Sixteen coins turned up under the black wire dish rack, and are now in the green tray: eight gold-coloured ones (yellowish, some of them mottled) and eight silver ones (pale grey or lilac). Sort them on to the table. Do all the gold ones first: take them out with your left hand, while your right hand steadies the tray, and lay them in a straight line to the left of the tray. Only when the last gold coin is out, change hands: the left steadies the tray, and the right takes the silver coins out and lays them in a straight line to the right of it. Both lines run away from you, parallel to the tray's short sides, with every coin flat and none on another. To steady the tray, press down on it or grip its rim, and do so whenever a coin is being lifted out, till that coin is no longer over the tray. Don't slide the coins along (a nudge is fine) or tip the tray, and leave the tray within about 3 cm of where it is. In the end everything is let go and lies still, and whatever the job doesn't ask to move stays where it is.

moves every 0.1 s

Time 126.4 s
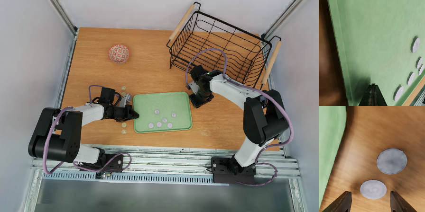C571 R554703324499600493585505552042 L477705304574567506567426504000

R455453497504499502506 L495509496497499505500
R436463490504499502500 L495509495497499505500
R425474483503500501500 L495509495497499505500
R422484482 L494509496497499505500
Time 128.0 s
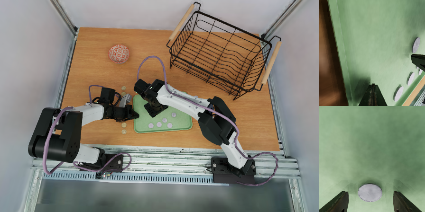C571 R502704313499600496580503560045 L477705304574567506567426504000

R500505504 L494509496497499505500
R500503504 L494509496497499505500
R500501503 L495509495497499505500
R500501503 L495509495497499505500
R500501503 L495509495497499505500
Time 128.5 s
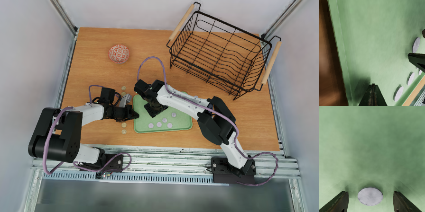C571 R502705313499600497580503559045 L477705304574567506567426504000

R500501503 L495509496497499505500
R500501503 L495509496497499505500
R500501503 L495509496497499505500
R500501503 L494509496497499505500
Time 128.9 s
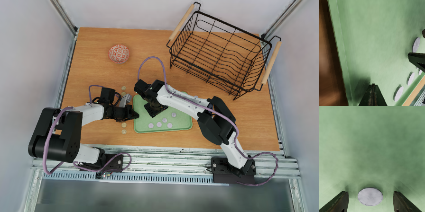C571 R502705313498600497581503558045 L477705304574567506567426504000

R500501503 L494509496497499505500
R500500503 L495509496497499505500
R500500502 L495509495497499505500
R500501502 L495509495497499505500
L494509496497499505500
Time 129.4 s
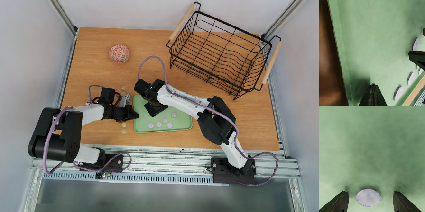C571 R502705314498600497582503558045 L477705304574567506567426504000

L495509496497499505500
L495509496497499505500
R500502500 L495509495497499505500
R500502500501500500470 L494509496497499505500
R500502500501500500470 L495509496497499505500
R500502499500500500481 L495509496497499505500
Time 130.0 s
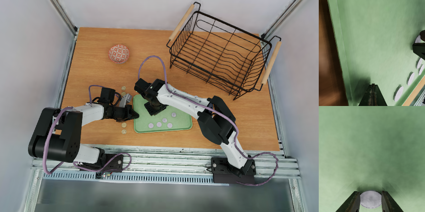C571 R502705314498600497582503558023 L477705304574567506567426504000

R500502498500499499493 L495509495497499505500
R500502498500499499493 L494509496497499505500
R500502498500499499493 L494509496497499505500
R500488498 L495509496497499505500
R500475498 L495509495497499505500
R503466499 L495509495497499505500
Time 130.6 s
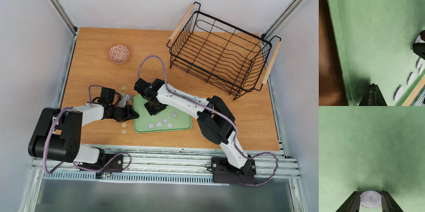C571 R502704314499600497582503558023 L477705304574567506567426504000

R506459499 L495509496497499505500
R506463498 L495509495497499505500
R505467498 L495509496497499505500
R503469500501500503490 L494509496497499505500
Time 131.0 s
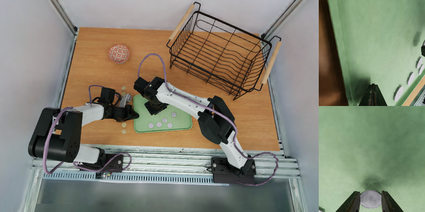C571 R503702314502600495582501557022 L477705304574567506567426504000

R500469501502500504490 L494509496497499505500
R499469502503500504490 L494509496497499505500
R498469502503500504504 L495509495497499505500
R497470502503499505500 L495509495497499505500
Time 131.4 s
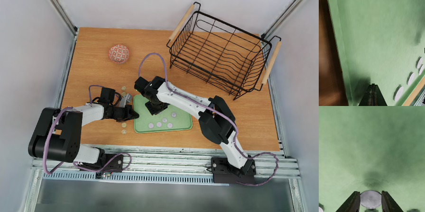C571 R504700314502600495582501557022 L477705304574567506567426504000

R496473502503499505490 L495509495497499505500
R497482501502499504490 L495509496497499505500
R499494500 L495509496497499505500
R500504499499499499504 L495509496497499505500
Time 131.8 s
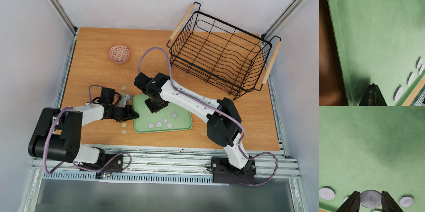C571 R503693314498600498582503557022 L477705304574567506567426504000

R501508499 L494509496497499505500
R500508499499500499490 L494509496497499505500
R500508500 L495509496497499505500
R500508500499500499504 L495509495497499505500
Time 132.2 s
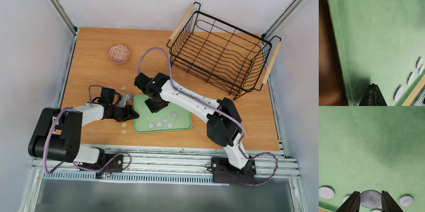C571 R503693314498600498582503558022 L477705304574567506567426504000

R500508500 L495509495497499505500
R500507500499500499490 L494509496497499505500
R500507500 L495509496497499505500
R500507500 L495509496497499505500
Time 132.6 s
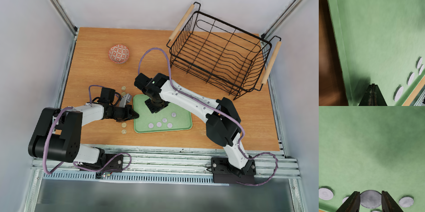C571 R504694314499600497582503558022 L477705304574567506567426504000

R499504500499500500504 L495509495497499505500
L494509496497499505500
R499500500500500500490 L494509496497499505500
L495509496497499505500
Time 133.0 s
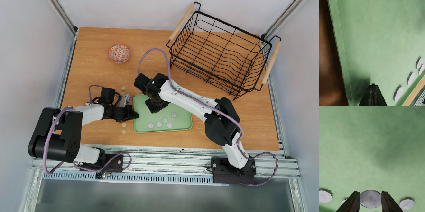C571 R504695314499600497582502558022 L477705304574567506567426504000

L495509495497499505500
R519498502500500501504 L495509495497499505500
R539497504 L495509496497499505500
R567496506500500500490 L495509496497499505500
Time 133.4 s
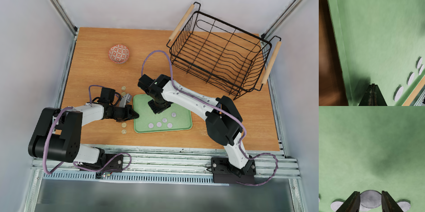C571 R511699314502600494582502557022 L477705304574567506567426504000

R581484510 L495509496497499505500
R583477513505498505490 L494509496497499505500
R582478513505496506504 L494509496497499505500
R577492510504494504500 L494509496497499505500
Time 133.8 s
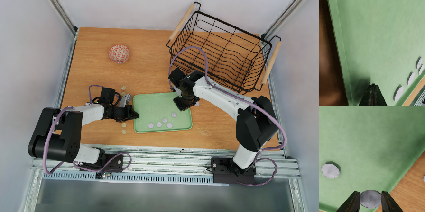C571 R539694317500600494584503554022 L477705304574567506567426504000

R572506508503493503490 L495509495497499505500
R547521503503493501490 L495509495497499505500
R524528500503493501490 L495509495497499505500
R504522501504493502504 L495509496497499505500
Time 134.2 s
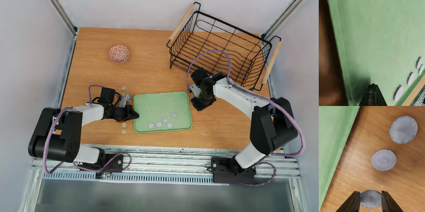C571 R555700318499600494583504555022 L477705304574567506567426504000

R497516501504494502500 L495509496497499505500
R497512500502496501490 L495509496497499505500
R499512497 L495509496497499505500
R501510494499498499504 L494509496497499505500
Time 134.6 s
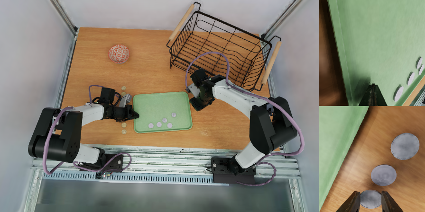C571 R554703320497600498581504558022 L477705304574567506567426504000

R502508492 L494509496497499505500
R502506492499499499490 L494509496497499505500
R502506491 L495509495497499505500
R502506491498499499504 L495509495497499505500
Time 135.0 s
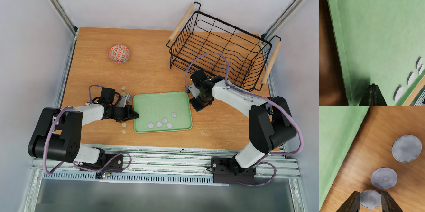C571 R554704320497600498581504558022 L477705304574567506567426504000

R502504492 L495509495497499505500
R500500496499499499490 L495509495497499505500
R500500498 L495509496497499505500
R500500498500500499504 L495509496497499505500
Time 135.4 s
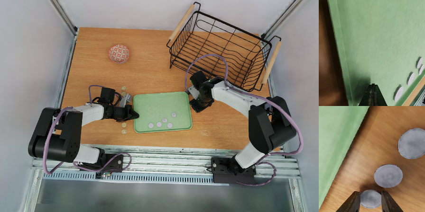C571 R554705318497600497581504559022 L477705304574567506567426504000

L494509496497499505500
L494509496497499505500
R501499499500501500490 L495509496497499505500
L495509495497499505500
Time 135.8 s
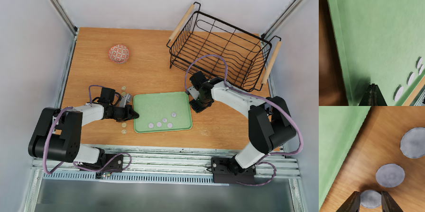C571 R554705318498600497581504559022 L477705304574567506567426504000

R501499500500501500504 L495509495497499505500
R501501500 L495509496497499505500
R500502501500500500490 L495509496497499505500
R500502501500500500514 L495509496497499505500
